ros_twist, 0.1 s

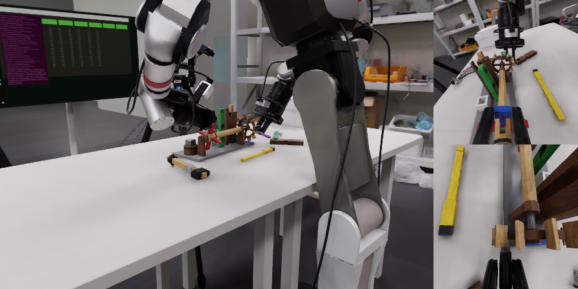R 256 -185 61, 13 57 -81, 96 12 24, 15. L 236 95 138, 17 -95 -26, -96 -10 -27, 19. Camera -592 821 316, 72 -66 -24, -68 -74 0

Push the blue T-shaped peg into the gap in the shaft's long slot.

right_twist: {linear: {x: 0.000, y: 0.000, z: 0.000}, angular: {x: 0.00, y: 0.00, z: 0.00}}
right_gripper: {position: 0.009}
left_twist: {linear: {x: 0.021, y: 0.015, z: -0.051}, angular: {x: 0.06, y: -0.06, z: 0.04}}
left_gripper: {position: 0.006}
